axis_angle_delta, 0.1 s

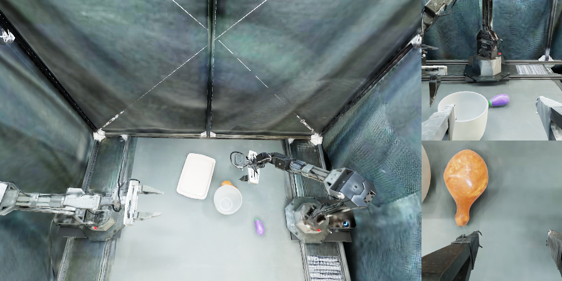R 199 -161 69, -3 48 -87, 100 -3 -5, 51. L 7 170 293, 0 -100 2, -100 0 6, 66. Camera -167 13 1142, 45 -2 -89, 1 -100 3

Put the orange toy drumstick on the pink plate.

right position: -1.7 0.4 0.6; rotation: 0.61 0.09 0.79 4.3; gripper: 5.0
